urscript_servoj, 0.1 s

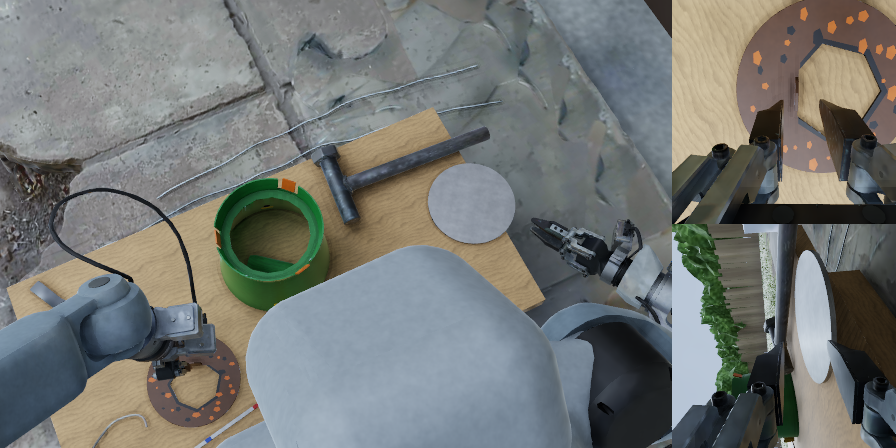R joints -94 42 20 56 107 -29 -66, 283 -451 186, 86 47 -17, -15 -8 -98, 30. L joints -12 -37 85 -110 -13 34 43, 318 155 204, -3 -15 -99, -95 31 -2, 23. Camera -29 67 1481, 33 -16 -93, -43 -90 0
servoj([-1.6330, 0.7252, 0.3419, 0.9720, 1.8718, -0.5096, -1.1469]) # right
rq_move(180) # right
servoj([-0.2109, -0.6498, 1.4797, -1.9167, -0.2217, 0.5960, 0.7452]) # left
rq_move(196) # left

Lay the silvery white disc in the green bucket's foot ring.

servoj([-1.6295, 0.7293, 0.3405, 0.9707, 1.8741, -0.5055, -1.1441]) # right
rq_move(179) # right
servoj([-0.2126, -0.6486, 1.4774, -1.9156, -0.2227, 0.5943, 0.7443]) # left
rq_move(190) # left
